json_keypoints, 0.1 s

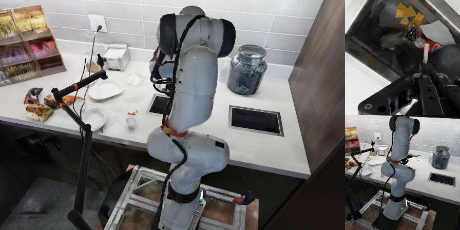R 511 201 65, 0 0 -100, -66 75 0, 4. Camera -397 -75 877, 68 21 -71, 29 -96 0
{"arm": {"points": [511.1, 201.4, 185.0, 518.7, 191.9, 65.0, 502.8, 209.8, 64.9]}}

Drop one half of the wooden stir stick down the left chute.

{"arm": {"points": [510.9, 202.0, 185.0, 518.7, 193.5, 65.0, 503.6, 210.6, 65.0]}}
